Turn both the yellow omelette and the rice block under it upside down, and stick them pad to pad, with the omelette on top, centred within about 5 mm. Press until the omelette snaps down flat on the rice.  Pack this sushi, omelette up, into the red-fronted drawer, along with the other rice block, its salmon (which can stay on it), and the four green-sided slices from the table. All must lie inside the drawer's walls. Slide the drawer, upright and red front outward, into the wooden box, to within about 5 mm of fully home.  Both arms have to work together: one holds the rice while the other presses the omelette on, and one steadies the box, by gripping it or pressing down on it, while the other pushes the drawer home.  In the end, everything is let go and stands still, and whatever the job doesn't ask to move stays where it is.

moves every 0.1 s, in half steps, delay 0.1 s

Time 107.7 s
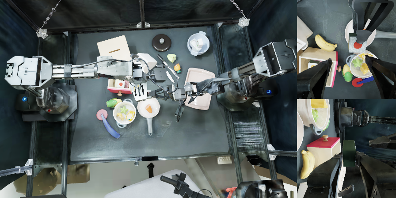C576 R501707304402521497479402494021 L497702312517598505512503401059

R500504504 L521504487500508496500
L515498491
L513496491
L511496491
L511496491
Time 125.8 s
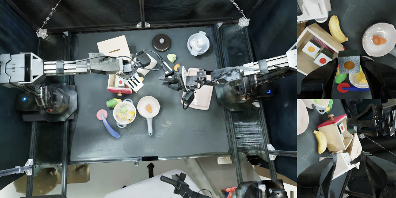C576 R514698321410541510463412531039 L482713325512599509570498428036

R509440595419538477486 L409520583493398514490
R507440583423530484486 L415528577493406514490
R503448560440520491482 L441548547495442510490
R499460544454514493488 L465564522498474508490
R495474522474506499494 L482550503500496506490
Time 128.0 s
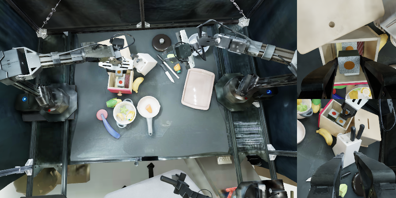C576 R516686343421562501467457584015 L465725341498600509599503487035

L501534512
L501528510
L502516508
L500508508
L500502506
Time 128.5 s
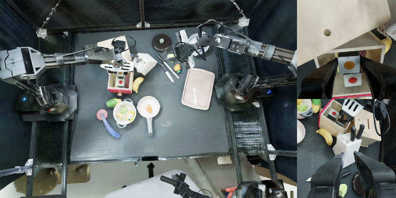C576 R516686343421562501467457584015 L466731342499599511599502485035

L500500506
L498500504
L500498504
L500500504
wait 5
L500500500500500500514
L500500500500500500508
L500500500500500500506
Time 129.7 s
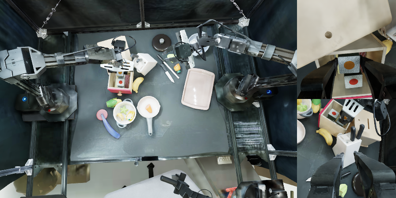C576 R516686343421562501467457584015 L465731343499599511599503485040

hold
hold
hold
R485512517494500494500 L502476498
R468522534487500487500 L502452496
R449534559479500483500 L505418486504500498500
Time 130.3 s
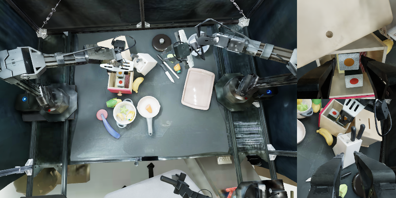C576 R514687344423563499466459585015 L465730342498599511599504485043

R436540572471500482500 L509392476508500494500
R425544582469498484500 L504414438522500493495
R421546584469494486500 L499444406535498492495
R417544577470490492500 L493470383540500494500
R414542571470488494500 L485486379542502496500
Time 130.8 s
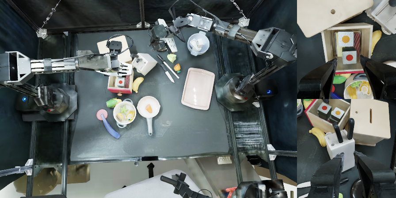C576 R500696359432571485460480590015 L465716335499597523599503489039

R407538553474480499500 L484518401538502496500
R402536536478476503500 L485544419534502498500
R403528512484474507500 L488574457520502499500
R406522499487472509500 L493592484510502503500
R428518490493478510500 L496584502
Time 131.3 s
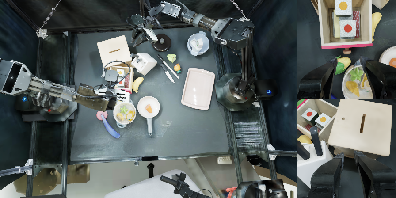C576 R480708370437568462448499585015 L464720315502588547599503490039

R449520481497482510500 L496568502
R473504484500490508500 L494540502
R487490489500496506500 L492518502
R492480492 L494508502
R494476494 L494506502
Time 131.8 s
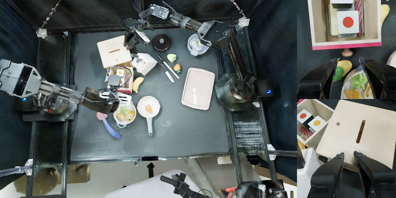C576 R470715369440565454439500579015 L464732315502588548599503489039

R495478490 L494504502
R496478492 L492504502
R496478494 L494504500
R496480494 L496502500
R498482498
R500482500
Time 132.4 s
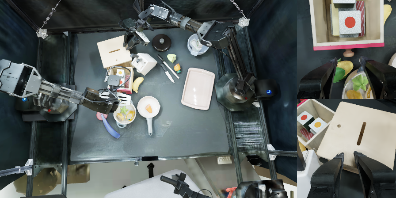C576 R470715368439564453439500579015 L463733315502588548599504490039

R500486500
R500492500
hold
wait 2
L502508502
L504518506
